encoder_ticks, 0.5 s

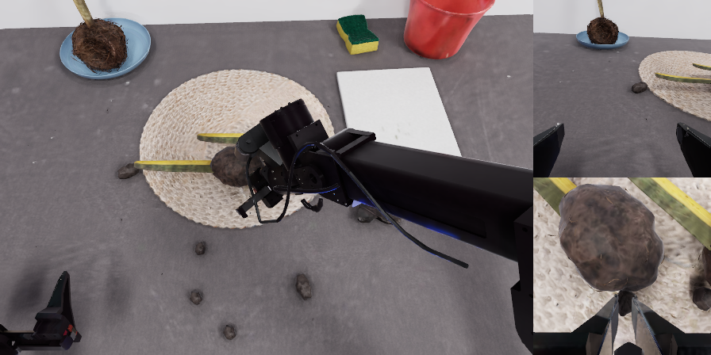R joints 34 120 83 -19 -3 -8, 424 -9 37, 42 36 -83, 67 -74 1, 11. L joints -1 2 0 -11 2 -3, 235 295 113, 97 -5 -24, -4 -100 6, 92. Camera 75 -4 602, 53 -1 -84, -3 -100 0
2434,3410,2992,1835,2018,1955,11,2041,2068,2048,1918,2076,2017,92

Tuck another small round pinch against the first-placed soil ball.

2434,3442,3006,1853,2005,1950,6,2041,2068,2048,1918,2076,2017,92
